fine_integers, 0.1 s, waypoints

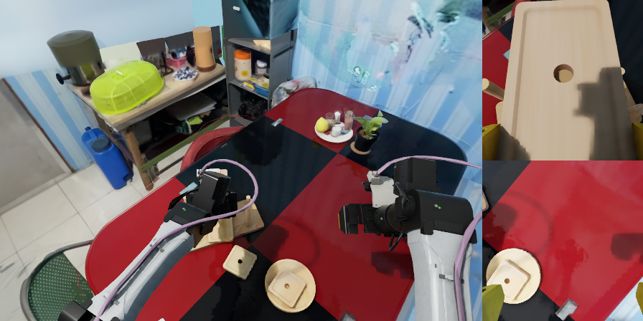R 273 -275 299, 46 2 -89, -1 -100 -2, 94. L 384 116 229, 73 5 -68, 7 -100 -1, 85. Camera -49 4 852, 69 4 -72, 2 -100 -3
27295,-27489,29912,-30329,229,-7334,9440,38412,11631,22878,-28496,-874,-12353,8475

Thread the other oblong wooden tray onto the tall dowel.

27299,-27481,29925,-30324,228,-7341,9440,38547,11503,22240,-28532,-827,-12151,4334
